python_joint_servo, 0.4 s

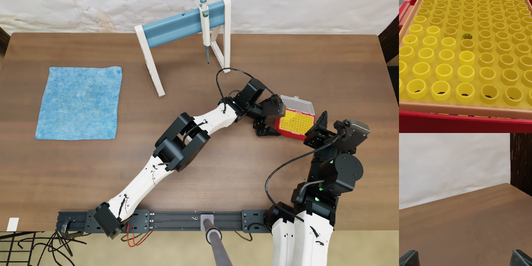R joints -26 36 15 16 -2 4, 270 -372 239, 91 -41 -10, -42 -91 -6, 57. L joints -47 160 122 1 53 26, 342 -308 21, -24 -90 -36, -97 23 8, 95. Camera 61 -5 788, 30 -1 -95, 0 -100 1
right.servo_j([-0.460, 0.635, 0.258, 0.274, -0.033, 0.062])
right.gripper.move(0.057)
left.servo_j([-0.812, 2.791, 2.128, 0.025, 0.921, 0.451])
left.gripper.move(0.095)

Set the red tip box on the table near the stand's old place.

right.servo_j([-0.465, 0.647, 0.236, 0.260, -0.030, -0.003])
right.gripper.move(0.058)
left.servo_j([-0.790, 2.759, 2.032, 0.119, 0.867, 0.467])
left.gripper.move(0.096)
